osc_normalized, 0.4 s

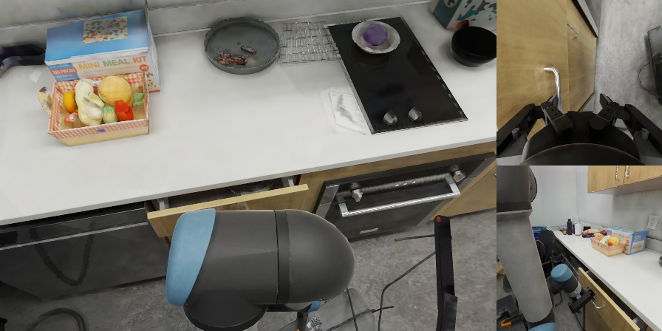R 477 -75 -138, 42 -13 -90, -86 25 -44, 85. Camera 129 55 891, 45 -24 -86, -47 -88 0

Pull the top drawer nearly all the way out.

[-0.139, 0.041, -0.002, 0.000, 0.000, 0.000, -1.00]
